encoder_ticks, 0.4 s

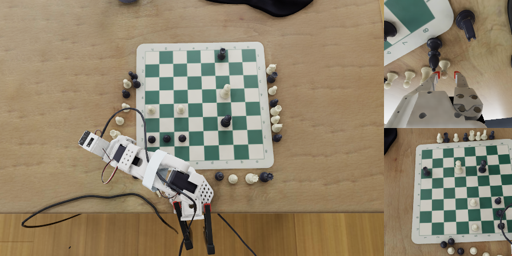R joints -61 -16 48 35 -270, 94 182 37, 19 34 -92, -85 52 2, 23. Camera 1 0 715, 20 -2 -98, -7 -100 1
1353,1867,2589,2450,-1026,23

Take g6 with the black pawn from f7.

1487,1505,2664,2712,-1030,24
